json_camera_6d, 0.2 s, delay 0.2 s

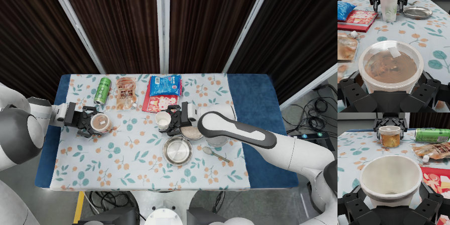R -38 44 892, -92 13 36, 2 -92 39, 85. L -319 56 895, 86 22 47, -2 92 -39, 85. Camera 882, 2 -39 -92
{"right": {"position": [-0.038, 0.044, 0.892], "rotation": [-0.380, -0.368, -0.848, 0.020, -0.920, 0.390], "gripper": 0.085}, "left": {"position": [-0.319, 0.056, 0.895], "rotation": [0.515, -0.324, -0.794, -0.025, 0.920, -0.391], "gripper": 0.085}}

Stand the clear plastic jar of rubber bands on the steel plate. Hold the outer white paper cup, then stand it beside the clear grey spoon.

{"right": {"position": [-0.037, 0.048, 0.891], "rotation": [-0.393, -0.369, -0.842, 0.023, -0.920, 0.392], "gripper": 0.085}, "left": {"position": [-0.319, 0.055, 0.894], "rotation": [0.515, -0.323, -0.794, -0.023, 0.921, -0.389], "gripper": 0.085}}
